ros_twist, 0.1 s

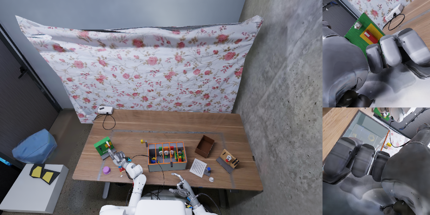R 264 -58 137, 14 99 -1, -98 14 13, 94, tips -65 -110 234, -63 -222 232, -22 -137 133, -3 -139 130, 16 -145 125. L 501 413 147, 77 40 49, 39 31 -87, 93, tips -88 112 220, -91 222 217, -35 144 124, -15 144 123, 4 153 118. Camera -81 -19 1332, 65 3 -76, 3 -100 -2

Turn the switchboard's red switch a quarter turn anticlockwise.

right_twist: {linear: {x: 0.000, y: 0.000, z: 0.000}, angular: {x: 0.00, y: 0.00, z: 0.00}}
right_gripper: {position: 0.094}
right_thumb: {thumb_x: 0.000, thumb_y: 0.000, thumb_z: 0.000}
right_index: {index_x: 0.000, index_y: 0.000, index_z: 0.000}
right_middle: {middle_x: 0.000, middle_y: 0.000, middle_z: 0.000}
right_ring: {ring_x: 0.000, ring_y: 0.000, ring_z: 0.000}
right_little: {little_x: 0.000, little_y: 0.000, little_z: 0.000}
left_twist: {linear: {x: 0.053, y: 0.030, z: -0.007}, angular: {x: 0.00, y: 0.00, z: 0.00}}
left_gripper: {position: 0.093}
left_thumb: {thumb_x: 0.000, thumb_y: 0.000, thumb_z: 0.000}
left_index: {index_x: 0.000, index_y: 0.000, index_z: 0.000}
left_middle: {middle_x: 0.000, middle_y: 0.000, middle_z: 0.000}
left_ring: {ring_x: 0.000, ring_y: 0.000, ring_z: 0.000}
left_little: {little_x: 0.000, little_y: 0.000, little_z: 0.000}
